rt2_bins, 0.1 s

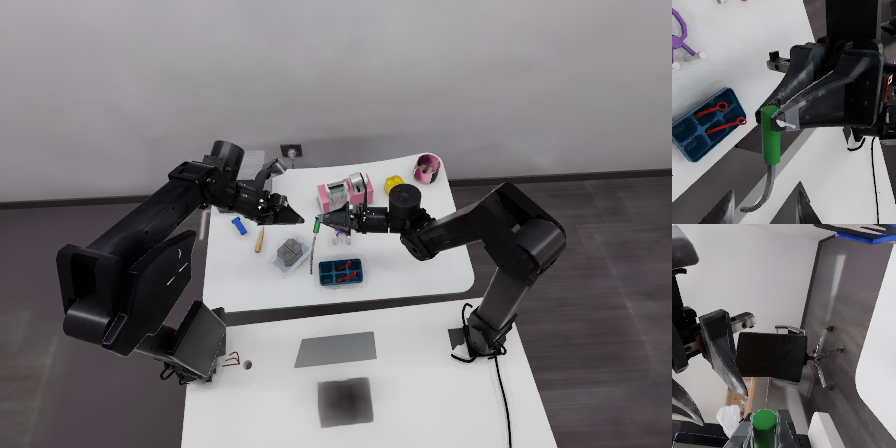R 266 18 223, 19 98 -8, 19 -12 -97, 11. L 253 74 253, -9 -77 -63, -36 -57 74, 29. Camera -115 12 931, 46 -3 -89, -10 -100 -2

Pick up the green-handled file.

0 128 128 128 128 128 128 255 127 121 122 128 127 129 173
